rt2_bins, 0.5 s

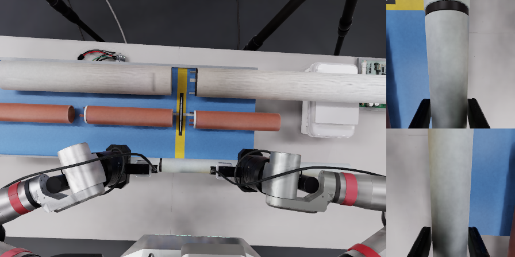R 186 -152 214, -4 19 -98, 100 1 -3, 42. L 181 198 215, -4 -20 -98, -100 -1 4, 43. Camera 309 23 1095, -1 -2 -100, 5 -100 2

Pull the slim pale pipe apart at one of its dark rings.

0 144 121 133 128 128 128 255 144 121 133 128 128 128 255
